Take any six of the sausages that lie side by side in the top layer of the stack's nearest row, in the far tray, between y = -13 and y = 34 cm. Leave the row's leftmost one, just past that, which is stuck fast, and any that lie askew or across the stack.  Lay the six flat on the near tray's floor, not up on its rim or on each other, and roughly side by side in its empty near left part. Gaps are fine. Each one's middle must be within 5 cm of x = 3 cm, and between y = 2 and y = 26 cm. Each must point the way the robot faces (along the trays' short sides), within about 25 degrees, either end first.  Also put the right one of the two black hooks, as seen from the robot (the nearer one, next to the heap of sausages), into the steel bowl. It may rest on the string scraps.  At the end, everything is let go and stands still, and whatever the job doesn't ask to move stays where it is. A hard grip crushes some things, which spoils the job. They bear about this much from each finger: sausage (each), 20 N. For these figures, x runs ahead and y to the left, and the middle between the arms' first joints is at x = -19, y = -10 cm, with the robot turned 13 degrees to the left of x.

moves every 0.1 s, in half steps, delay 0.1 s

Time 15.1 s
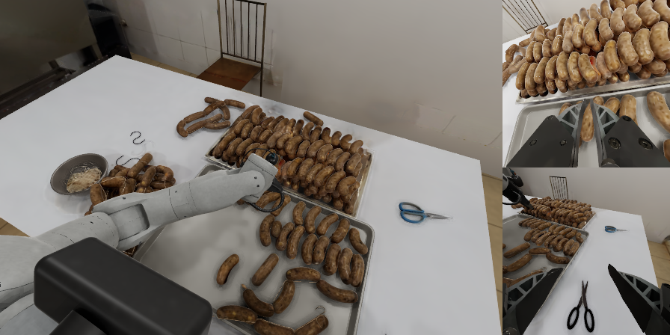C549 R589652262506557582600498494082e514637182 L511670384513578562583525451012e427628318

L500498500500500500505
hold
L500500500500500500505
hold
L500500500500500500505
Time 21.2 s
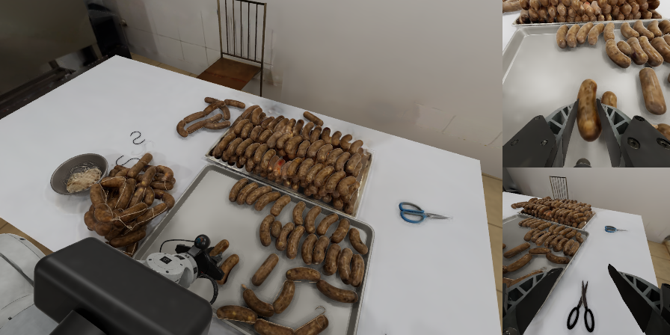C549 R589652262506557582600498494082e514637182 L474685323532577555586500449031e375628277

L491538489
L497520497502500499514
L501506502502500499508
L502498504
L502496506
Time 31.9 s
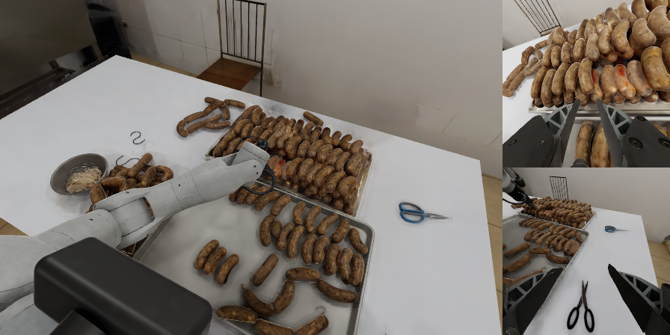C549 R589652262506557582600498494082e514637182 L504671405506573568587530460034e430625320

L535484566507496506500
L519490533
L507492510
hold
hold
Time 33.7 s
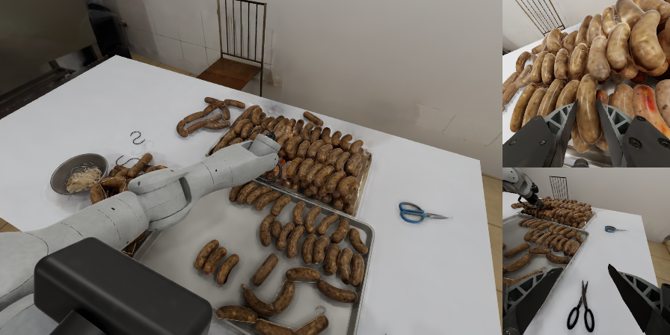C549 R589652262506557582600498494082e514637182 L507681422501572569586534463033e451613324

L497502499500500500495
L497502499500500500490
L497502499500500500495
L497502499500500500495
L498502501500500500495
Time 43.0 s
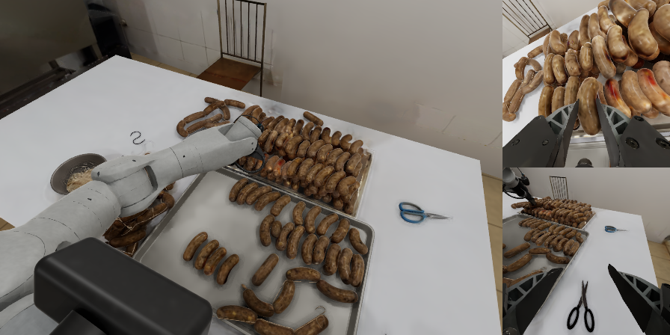C549 R589652262506557582600498494082e514637182 L497671418509579561578533446030e428611329

L429504389493498488500e368532465
L429504385493498488500e371512462
L424502387495500489500
L427506385495500487500
L424510387493498490500
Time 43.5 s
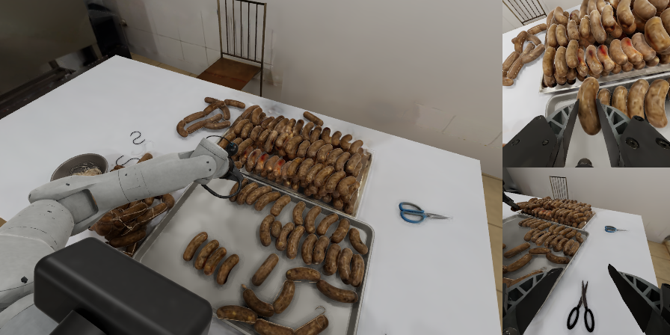C549 R589652262506557582600498494082e514637182 L480672390517581556582520446030e397616320

L425514384493498490500
L425518384493498490500
L424524382493498490500
L425526384493498490500
L425526384492498491500
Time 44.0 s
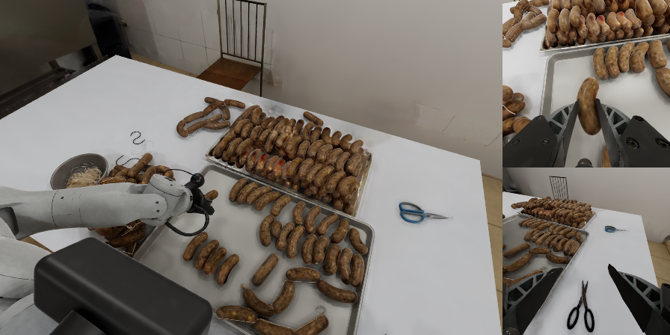C549 R589652262506557582600498494082e514637182 L461676361524582552585508449030e372604306

L434528396491500493500e453412466
L442530410493500494500
L462538436
L475546452
L491542473
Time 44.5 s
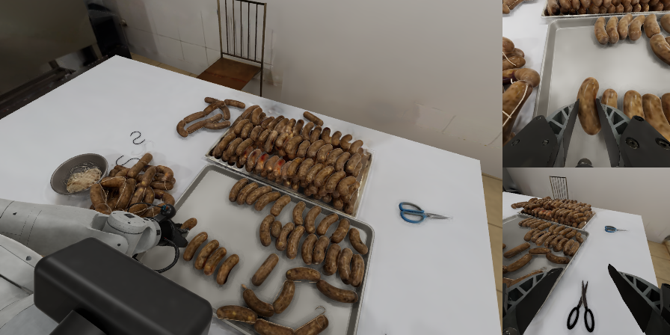C549 R589652262506557582600498494082e514637182 L447685341528582549586501450030e362588300

L498540481
L505522491499500498514
L507508497499500498510
L510498502501500497505
L509496501
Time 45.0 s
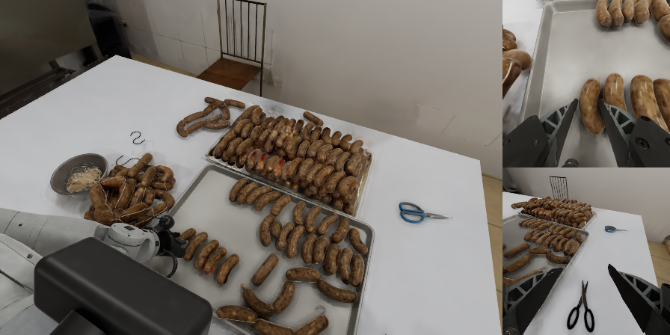C549 R589652262506557582600498494082e514637182 L445692338527583548586501450040e362592298

L509494501
L509494501
L509494501
L507494501
L504496500
hold
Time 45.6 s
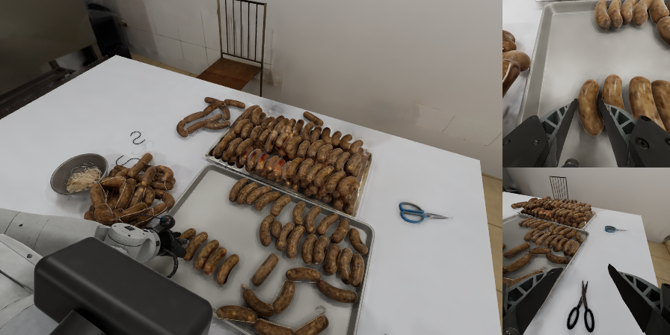C549 R589652262506557582600498494082e514637182 L445692338528583549586500450040e362591298

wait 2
L505474507
L507450512
L521438543503502503500
L533438568505502507500
L556444600509500505500
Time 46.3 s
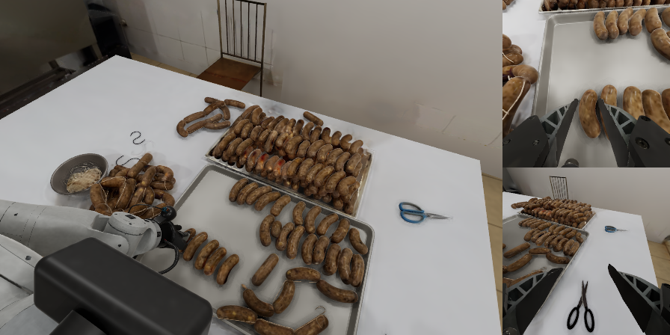C549 R589652262506557582600498494082e514637182 L448683342526584548586502449040e363590300

L566458620511500506500
L572462628511500506495
L576462626509500507495e584612534
L576464626509500507494e597592543
L577470624509498505500
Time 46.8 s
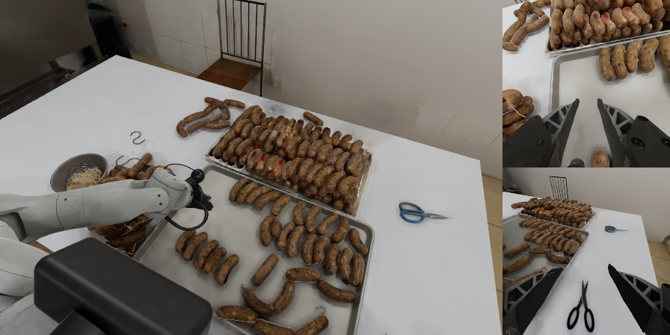C549 R589652262506557582600498494082e514637182 L462674371518583553584515448035e377612307

L572476624509500507500
L572480624508500508500
L571484622508500509500
L572486624508500509500e611470568
L568490614507502510500e608454565
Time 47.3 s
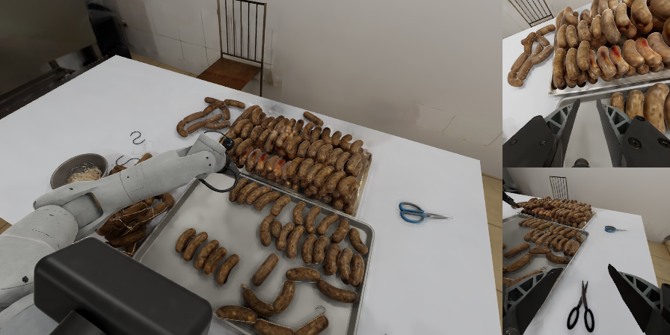C549 R589652262506557582600498494082e514637182 L479671402512580559582526449033e404619321

L559484614508500509500
L548486588507500506500
L536488563505500507500
L516494532
L508496509
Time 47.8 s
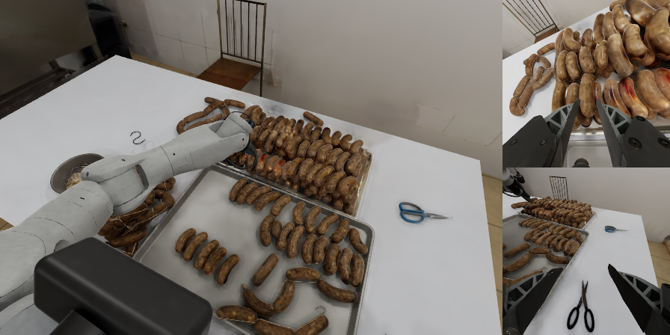C549 R589652262506557582600498494082e514637182 L491670423507577563579534450033e426610331

hold
hold
hold
L498516512
L499530524
L498536525500498500500
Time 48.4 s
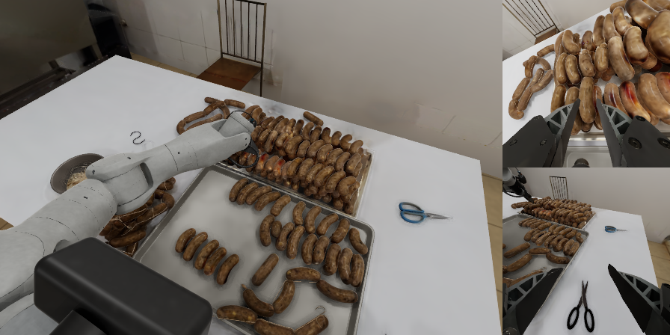C549 R589652262506557582600498494082e514637182 L492672426507577563580534450033e429609331

L497534523
L496532515
L493528509
L495520504
L494516502
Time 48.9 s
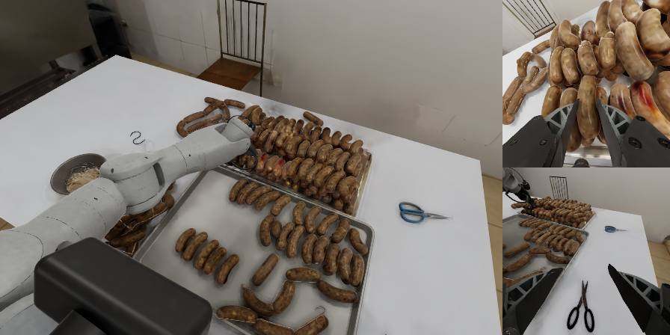C549 R589652262506557582600498494082e514637182 L491679430507577563580534450033e436608331

L494510502500498500495
L494506501498498501495
L495506498498500501490
L495506498498500501495
L495506498498498501490
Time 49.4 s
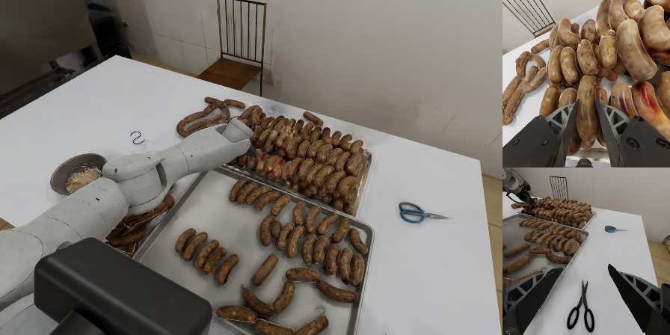C549 R589652262506557582600498494082e514637182 L491680431507577564580534451030e437608330

L495504498499498503495
L496504500498500501495
L496504500500500500495
L496504500500500500505
L497504499
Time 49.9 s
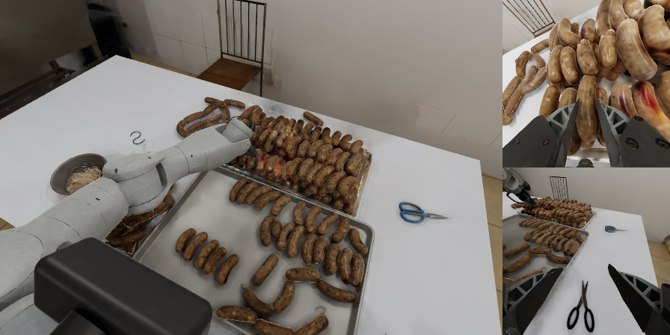C549 R589652262506557582600498494082e514637182 L491680431507577563580534451030e437608330

L497504499
L497502499
L497502499
L497502499
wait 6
L504482494
L508462488
L506444473
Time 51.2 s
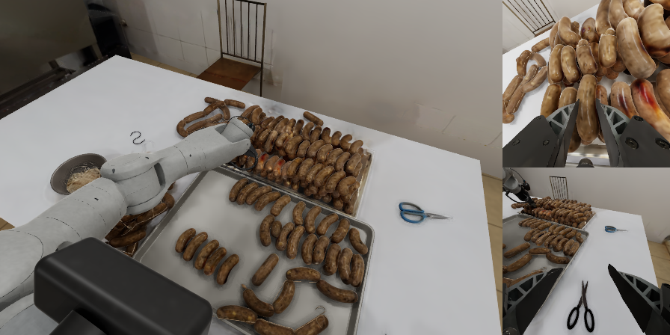C549 R589652262506557582600498494082e514637182 L490679429505578563580534451030e434609330

L507430460502500495500
L479456431497502488500
L452482407496502484500
L425500395495500487500
L424502389495500487500e366506455
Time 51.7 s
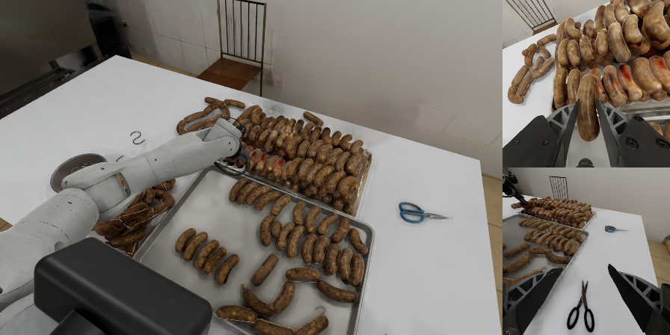C549 R589652262506557582600498494082e514637182 L483671412510580560582528450030e412613327

L426502388496500486500e369484454
L423502391496500491500
L424508389495500489500
L425508391495500487500
L422516388493500490500
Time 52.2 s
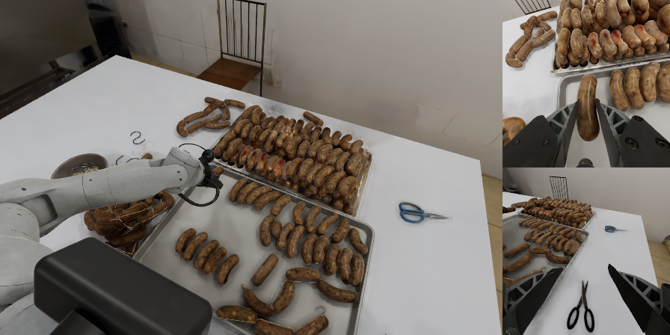C549 R589652262506557582600498494082e514637182 L464673383518581555585515449030e381608313

L423518391495500489500
L424522389493500490500
L422526388492502492500e448386459
L433528400493502494500
L442528414495500493500
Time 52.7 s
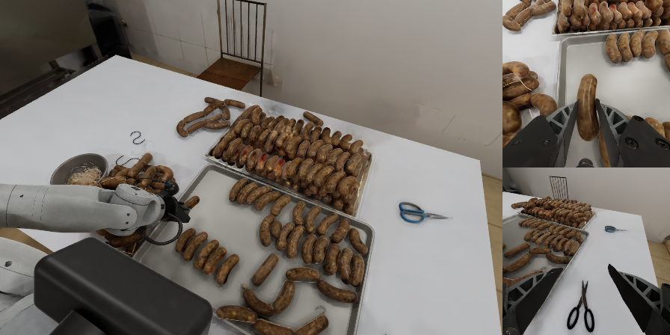C549 R589652262506557582600498494082e514637182 L445679356527582551586503450030e363586302

L464532441
L478542459
L495538478
L501538487
L507520497501500497514
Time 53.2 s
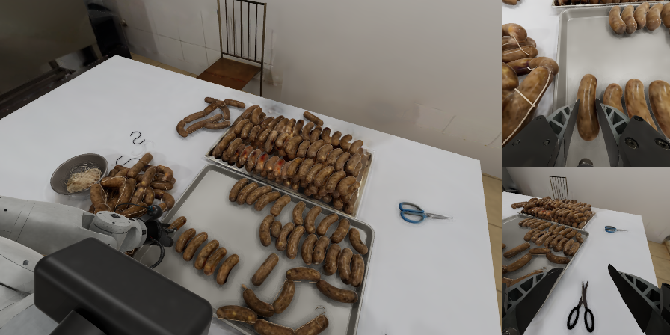C549 R589652262506557582600498494082e514637182 L436690344528583549586501450029e361580300

L511506500501500497510
L512496503501502497505
L510496502
L510494504
L509492505
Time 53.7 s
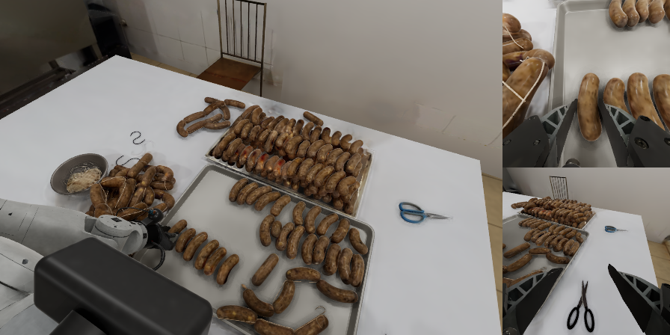C549 R589652262506557582600498494082e514637182 L436692343528583548586501449039e361582300

L509492505
L510492504
L510494504
L508496503
L505496502
L503498501
hold
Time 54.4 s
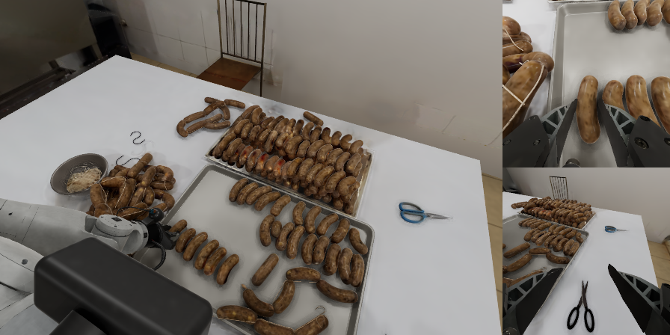C549 R589652262506557582600498494082e514637182 L436692343529582549586500449039e361582300

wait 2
L506474508
L509450516
L503428538502494499500
L496420552502490499500
L480422585503478501500
